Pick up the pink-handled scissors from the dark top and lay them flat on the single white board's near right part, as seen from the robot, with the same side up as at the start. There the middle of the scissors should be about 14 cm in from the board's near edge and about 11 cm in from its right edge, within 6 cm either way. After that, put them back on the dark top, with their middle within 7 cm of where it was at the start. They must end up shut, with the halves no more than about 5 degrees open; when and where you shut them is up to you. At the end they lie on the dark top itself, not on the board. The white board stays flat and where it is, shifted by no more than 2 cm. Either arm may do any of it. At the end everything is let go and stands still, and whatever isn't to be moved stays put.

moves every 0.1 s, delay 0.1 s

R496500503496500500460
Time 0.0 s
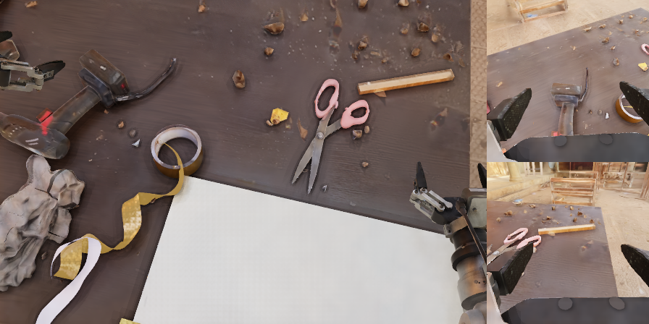C564 R585701348503525597600499497101e573697185 L421666378543558569585500447100e370629236

R491501506493500500460
R482495514489500500463e519504527
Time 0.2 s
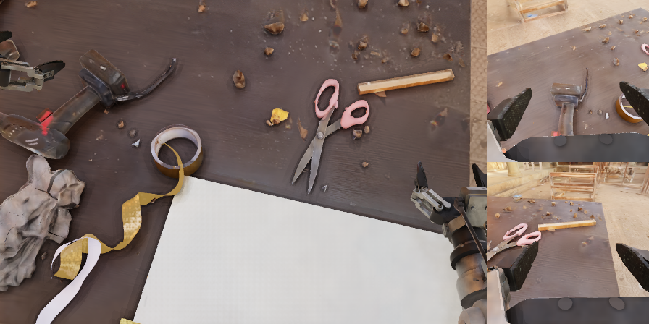C564 R584703348503530595600499497081e574697186 L421666378543558569585500447100e370629236

R476497518484500501483e551498541
R467492525481500500494
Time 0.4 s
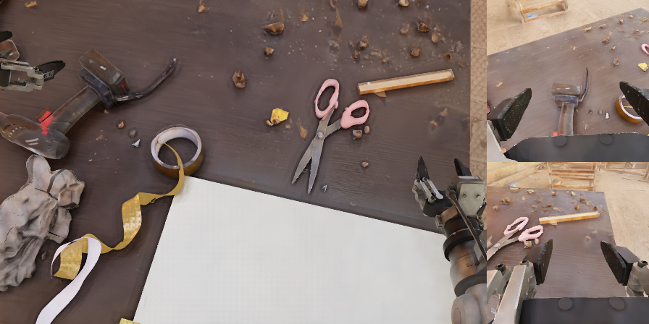C564 R582704349504537593600500496060e575698190 L421666378543558569585500447100e370629236

R463495527478502499500
R461508526471505499500e602430630
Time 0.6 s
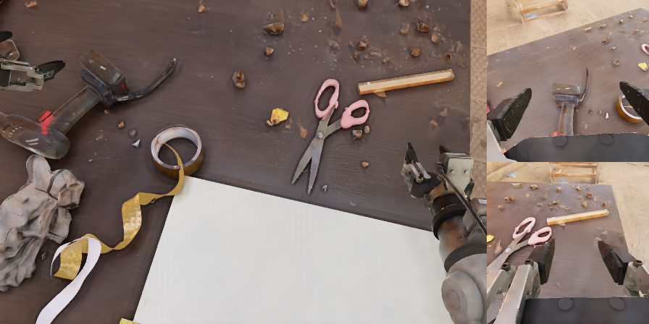C564 R574701355503547588600503495055e595694204 L421666378543558569585500447100e370629236

R461516526466509498500e556437642
R465519527464513497500e509452640
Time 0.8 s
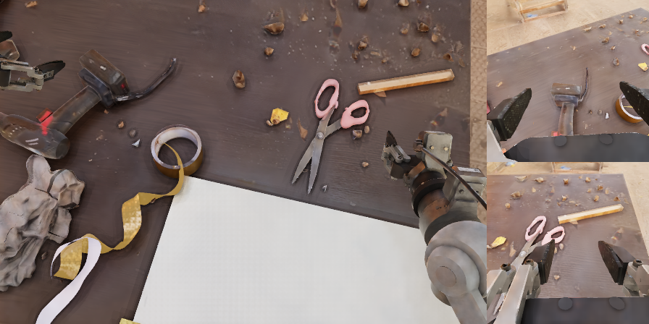C564 R566701360502557582600506493055e607687221 L421666378543558569585500447100e370629236

R465517528465515498500e472463631
R461511532470518500500e473442625
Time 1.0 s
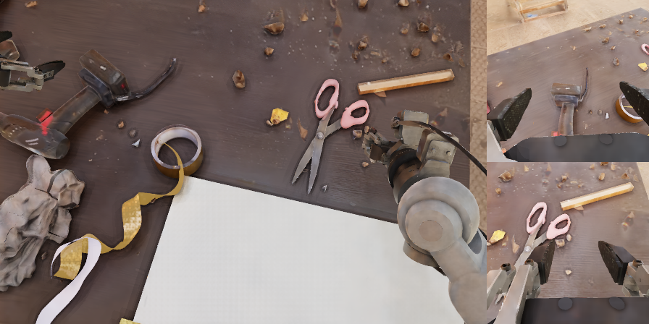C564 R560706363508573568599505484055e608680243 L421666378543558569585500447100e370629236

R461508534478519502500e484413611
R478509532486519501500
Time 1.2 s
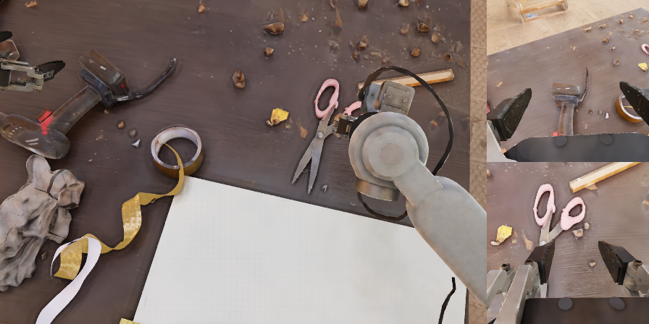C564 R548709368512586550596503471055e601669265 L421666378543558569585500447100e370629236

R488514527489520501500
R486518518491518503500e466469535
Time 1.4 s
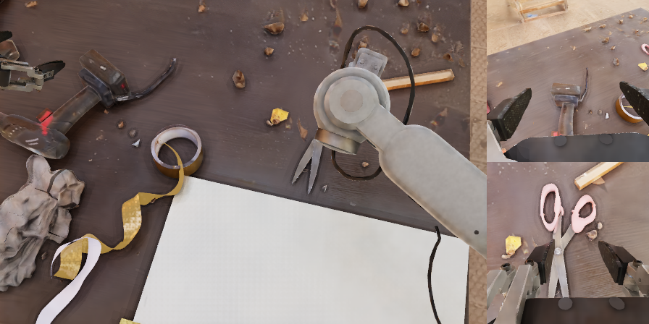C564 R543711373517590539591502458055e596655280 L421666378543558569585500447100e370629236

R492515515494516502500e469479525
R498512510496512501500
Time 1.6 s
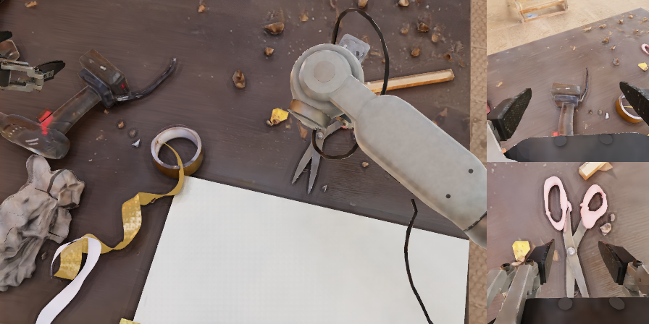C564 R539714376519593532585501447055e589650286 L421666378543558569585500447100e370629236

R497509506497508501500
R500505503499504500500e495490506
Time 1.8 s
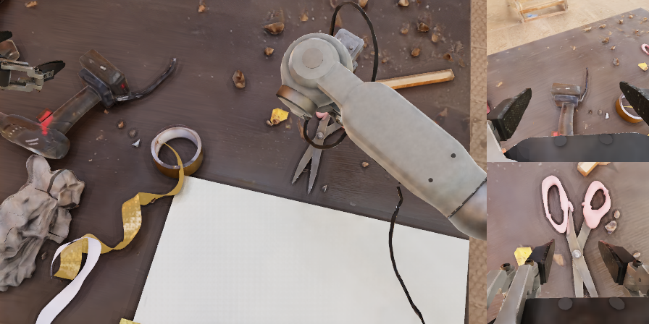C564 R538717378520594528581500441055e585648289 L421666378543558569585500447100e370629236

R501501502e501490504
R504498502
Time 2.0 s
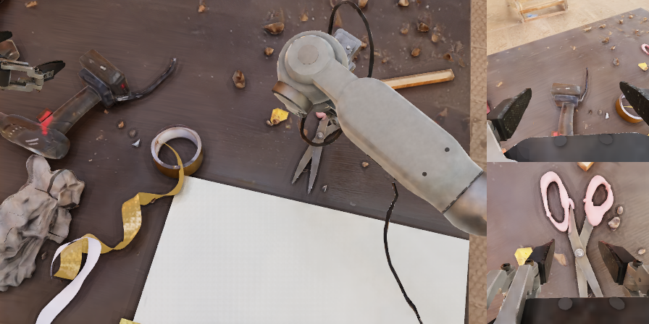C564 R537718378520594527580500439055e584647290 L421666378543558569585500447100e370629236

R502500501
hold
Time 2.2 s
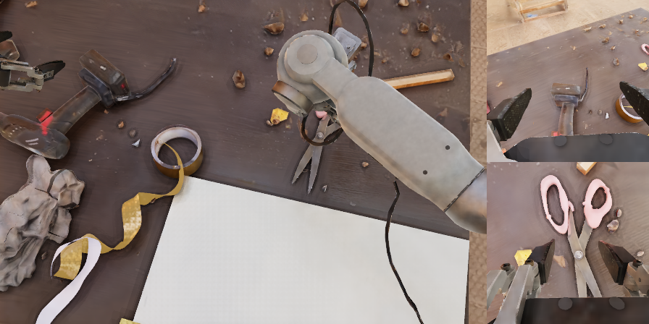C564 R538717378521594527580500439055e584646290 L421666378543558569585500447100e370629236

hold
hold
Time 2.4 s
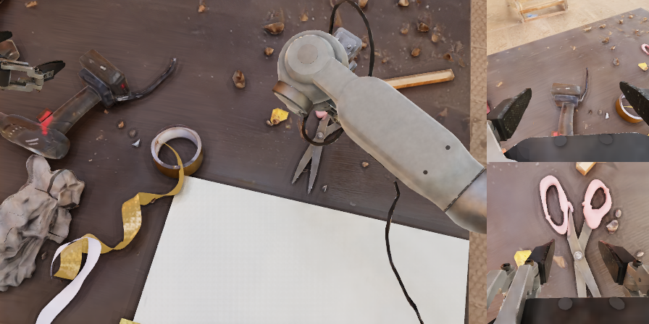C564 R538717379521594527579500439055e584646290 L421666378543558569585500447100e370629236

hold
R501507499
R503514498
R504522496
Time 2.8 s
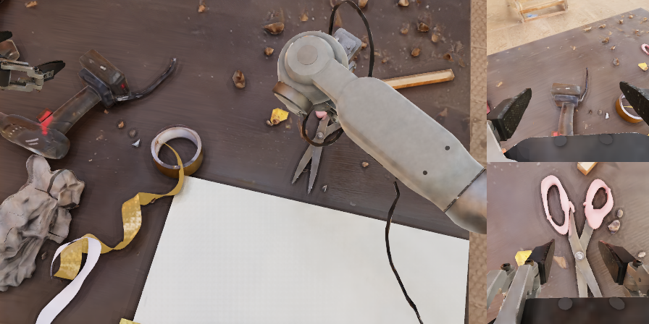C564 R538719379521594528580500439055e584647290 L421666378543558569585500447100e370629236

R505526496499501500500e503496501
R503523497e502491503
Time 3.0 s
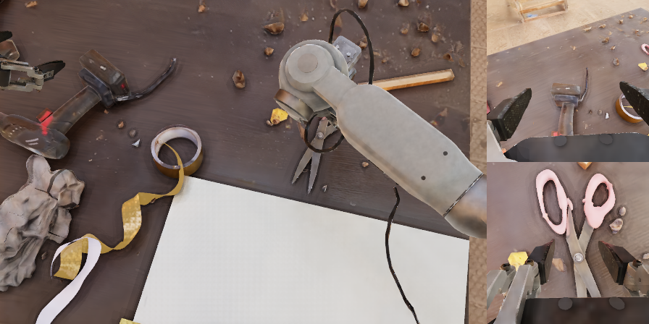C564 R538723378520594527579501439055e585647289 L421666378543558569585500447100e370629236

R507515501
R503509501
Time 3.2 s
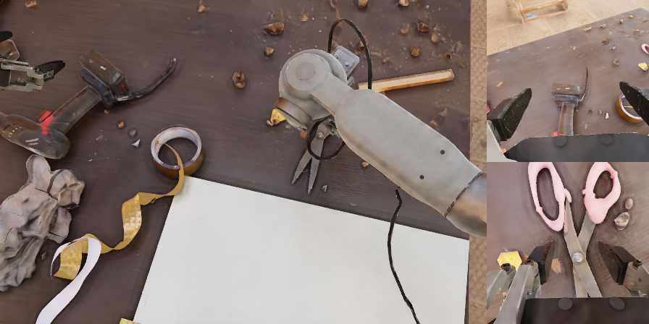C564 R539728378520594527579500439055e585646290 L421666378543558569585500447100e370629236

R500507499
R499505499500500500490e500493503
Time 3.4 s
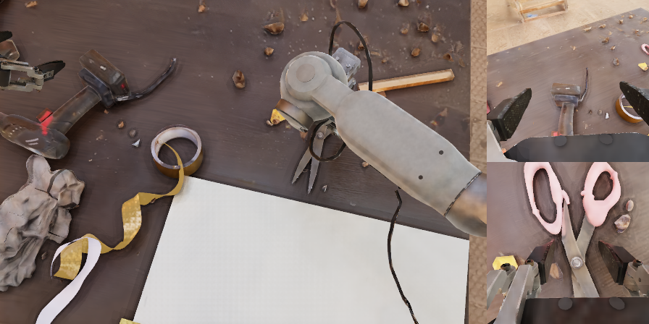C564 R539729378521594527579500439055e585646290 L421666378543558569585500447100e370629236

R500503499500500500490e501492503
R503499501500500499493
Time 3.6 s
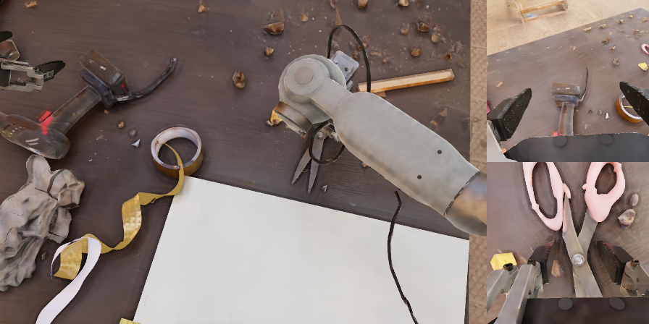C564 R539730377520594526579500439050e585645290 L421666378543558569585500447100e370629236

hold
hold
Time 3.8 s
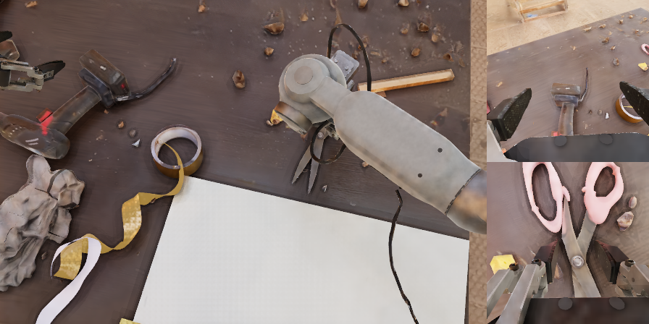C564 R539730378521594527579500439046e585644290 L421666378543558569585500447100e370629236

hold
hold
R500500500500500500460
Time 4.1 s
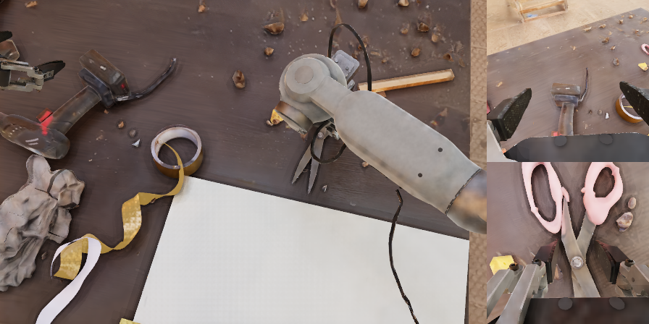C564 R539730378521594526579500438046e585644290 L421666378543558569585500447100e370629236

R500499500500500500460
R499499500500500500466
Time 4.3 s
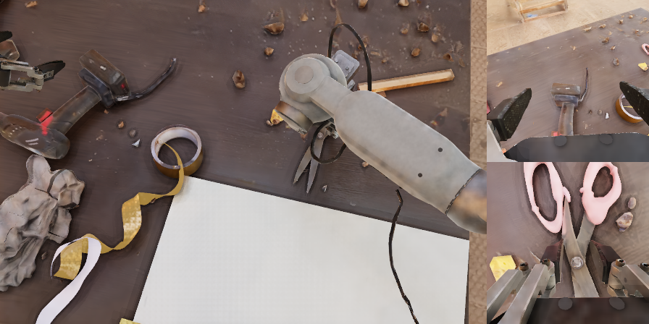C564 R539730378521594526579500438030e585644290 L421666378543558569585500447100e370629236

R499500500500500500476e501494502
R499500500500500500476e501494502
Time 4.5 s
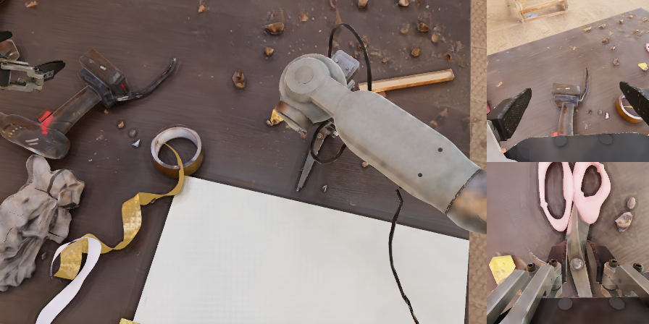C564 R540730378521594526579500438025e585644290 L421666378543558569585500447100e370629236

R501499501501500500476
hold
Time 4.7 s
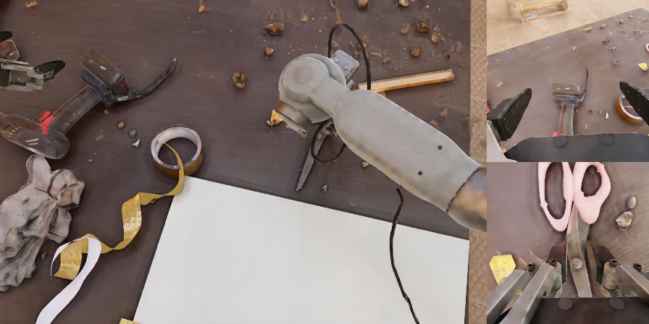C564 R539730378521594526579500439025e585643291 L421666378543558569585500447100e370629236

hold
hold
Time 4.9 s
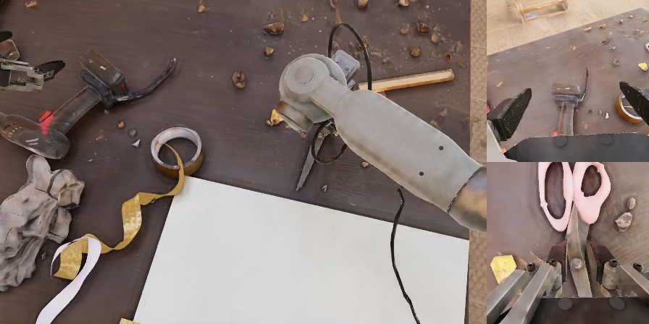C564 R539730378521594527579500438025e585643291 L421666378543558569585500447100e370629236

hold
hold
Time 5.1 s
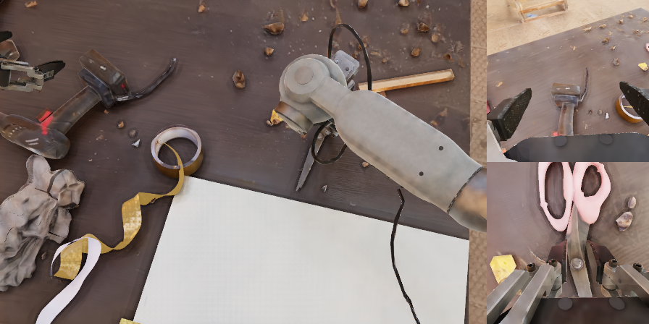C564 R539730378521594527579500438025e585643291 L421666378543558569585500447100e370629236

R500494501
R500489501
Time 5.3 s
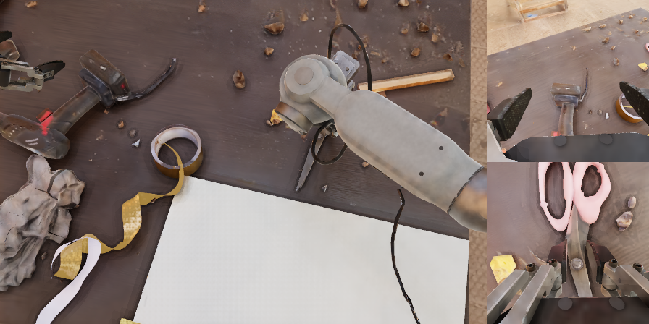C564 R539730378521594527579500438025e585643291 L421666378543558569585500447100e370629236

R501480499
R501474497e508479504
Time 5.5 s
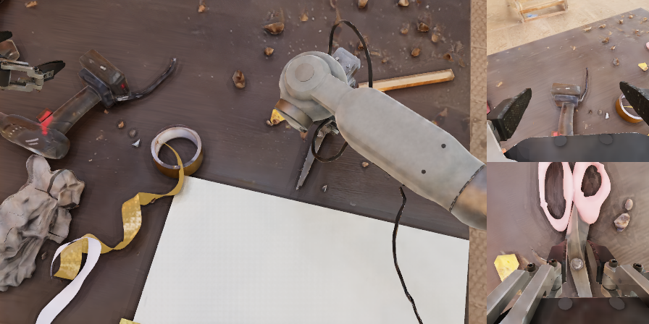C564 R539727377521594527579500438025e586641291 L421666378543558569585500447100e370629236

R501476495e509478503
R503481494
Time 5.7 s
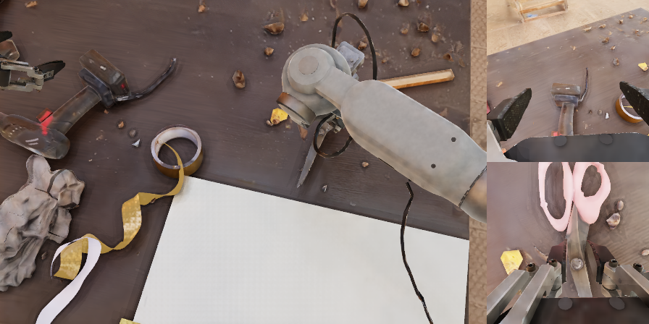C564 R539724376520594526578500438025e587639292 L421666378543558569585500447100e370629236

R502492494
R500498498
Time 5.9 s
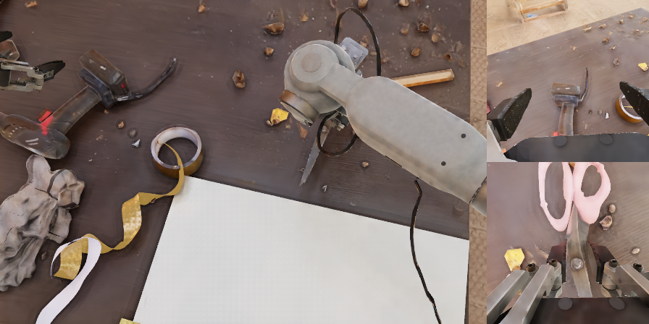C564 R540719375521594527579500438025e590635292 L421666378543558569585500447100e370629236

hold
hold
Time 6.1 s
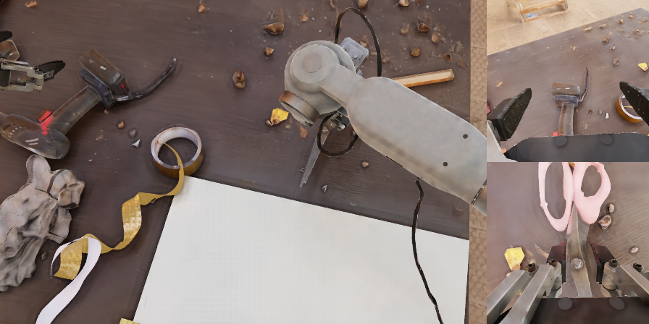C564 R540719375521594527579500438025e590635291 L421666378543558569585500447100e370629236

R502499492
R504498484
R508497470
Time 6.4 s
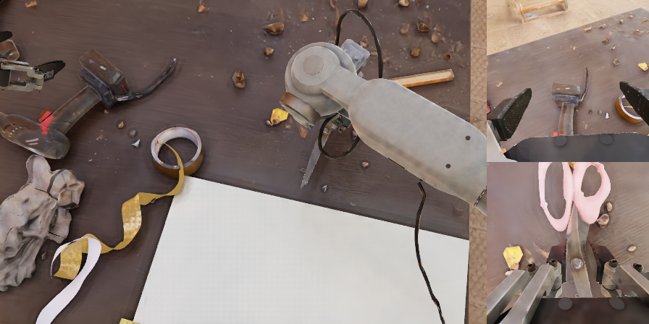C564 R541719373521594527579500438025e592635291 L421666378543558569585500447100e370629236

R509496459e530490486
R512495446e537487481
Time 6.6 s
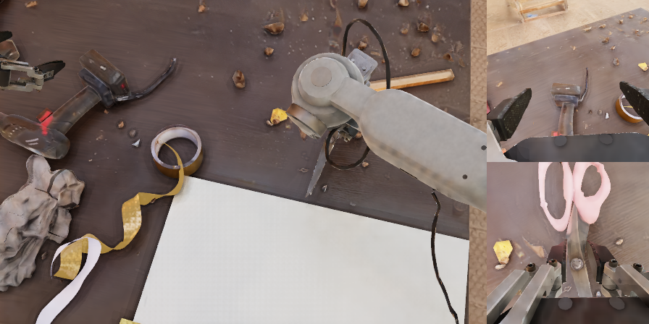C564 R542718369521594527578501438025e595635289 L421666378543558569585500447100e370629236

R513492439
R513493435
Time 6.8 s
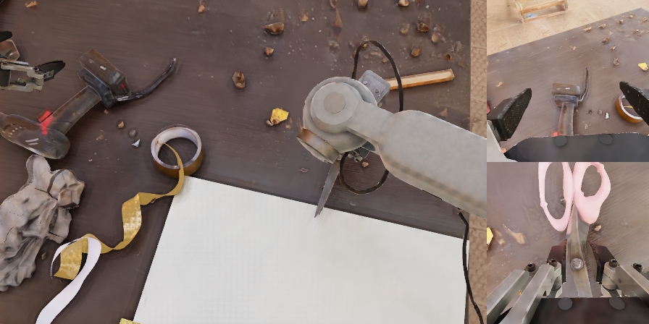C564 R547717356521594527578500437025e605632285 L421666378543558569585500447100e370629236

R512495435
R513496434e532484474
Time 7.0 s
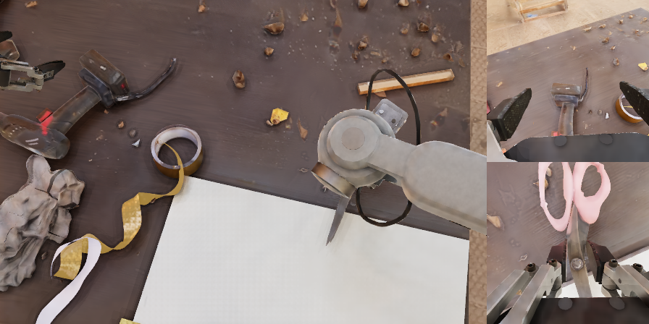C564 R551715344521594527578500437025e613631279 L421666378543558569585500447100e370629236

R513497433e530480474
R514496435
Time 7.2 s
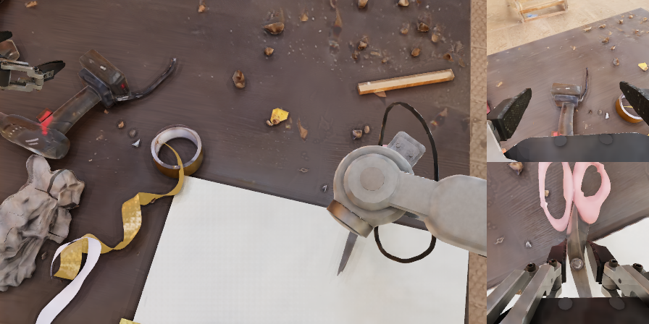C564 R554715331521594527578500437025e620628274 L421666378543558569585500447100e370629236

R514498435
R513502437
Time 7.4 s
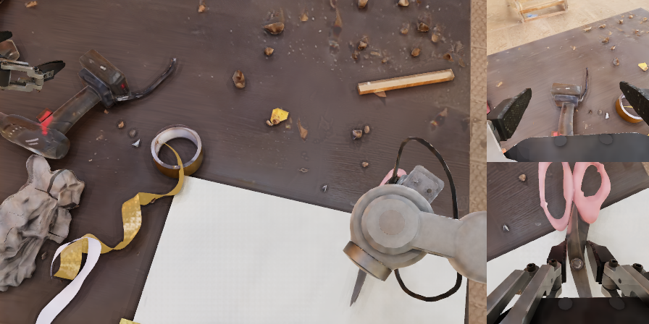C564 R558714318521594527578501437025e626625268 L421666378543558569585500447100e370629236

R512505441e518488475
R510512450e512488482
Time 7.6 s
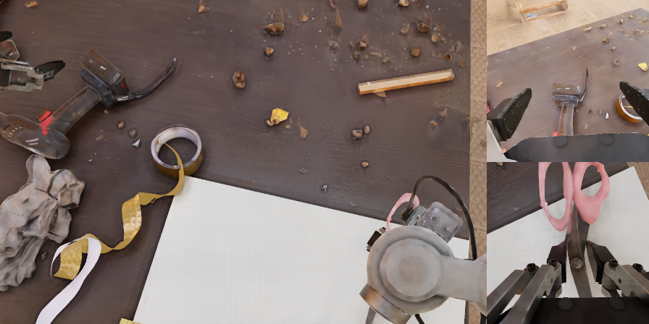C564 R561715306521594527578501438025e630624262 L421666378543558569585500447100e370629236

R509515460
R506518473
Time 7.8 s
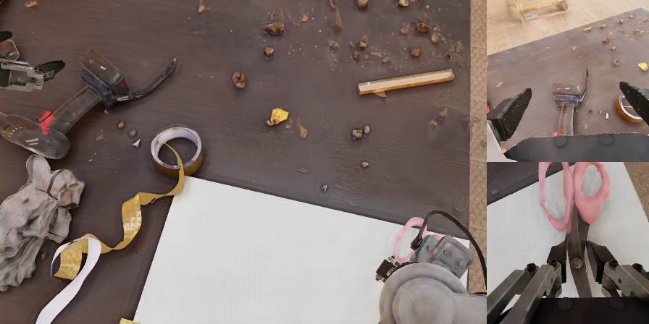C564 R564717298521594527578501438025e633622258 L421666378543558569585500447100e370629236

R503520481
R501516491e498499504
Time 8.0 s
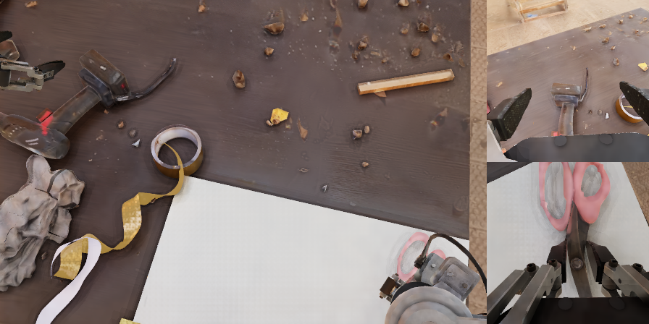C564 R565721293521594527579501438025e634623257 L421666378543558569585500447100e370629236

R501513494e497496507
R502507500
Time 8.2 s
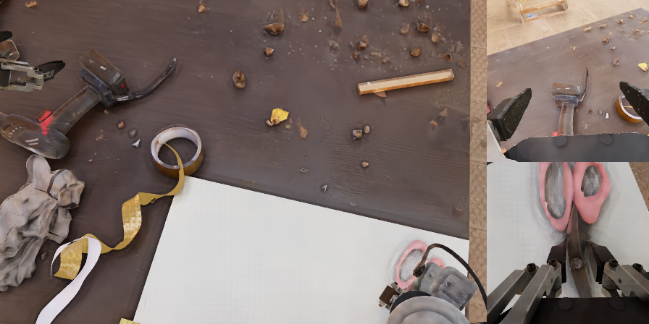C564 R565724291520594527579501438025e634623257 L421666378543558569585500447100e370629236

R502504500
R500502501500500499520
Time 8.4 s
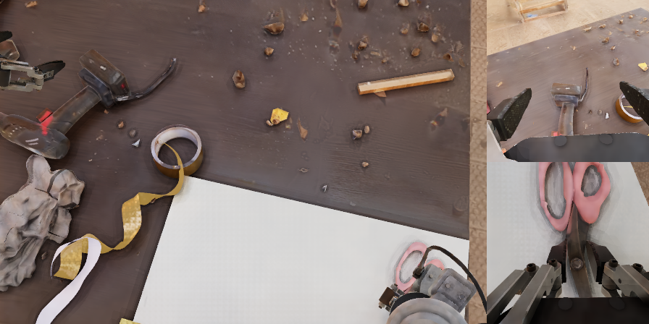C564 R566725291521594527579500438025e633623258 L421666378543558569585500447100e370629236

R500502501500500500520
R500501500500500500516
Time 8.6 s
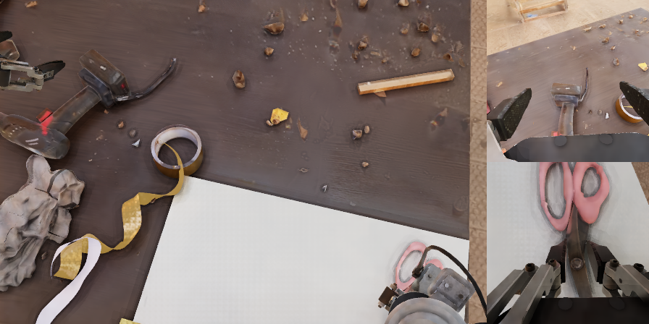C564 R565725291521594527579500438026e633623258 L421666378543558569585500447100e370629236

R501501499500500500505e499495503
Re498496504
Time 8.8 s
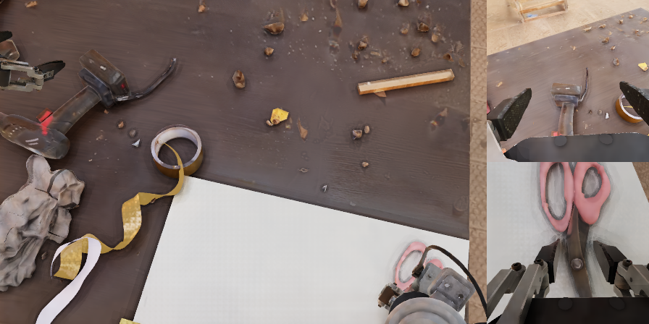C564 R565725291521594527579500438043e633623258 L421666378543558569585500447100e370629236

hold
hold
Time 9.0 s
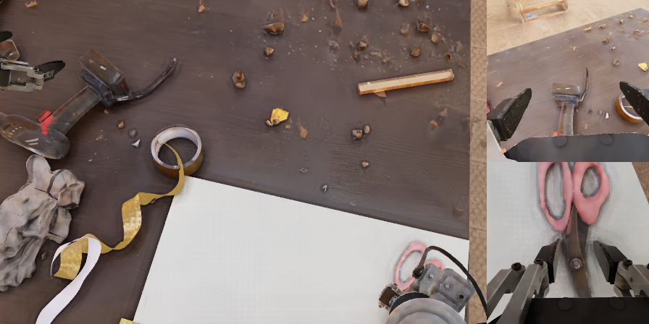C564 R566725291521594527579500438043e633622259 L421666378543558569585500447100e370629236

R499496500
R500490500
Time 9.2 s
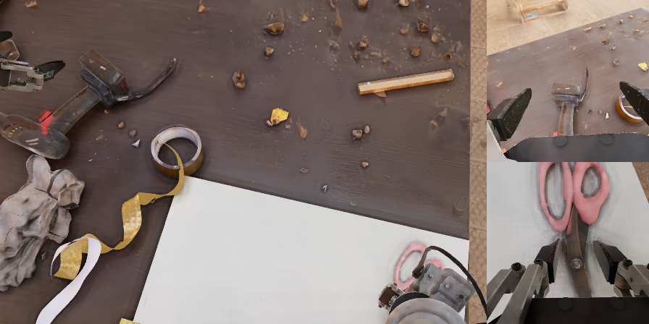C564 R566725291521594527579500438043e633622259 L421666378543558569585500447100e370629236

R499483501
R500479500
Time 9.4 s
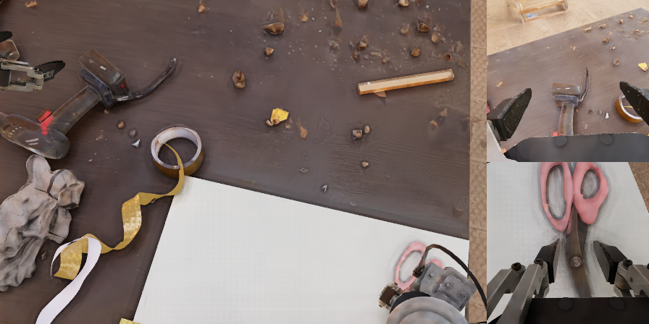C564 R566723291521594527579500438043e633620258 L421666378543558569585500447100e370629236

R499481501500500500511e499482502
R499484501500500500511e498481504
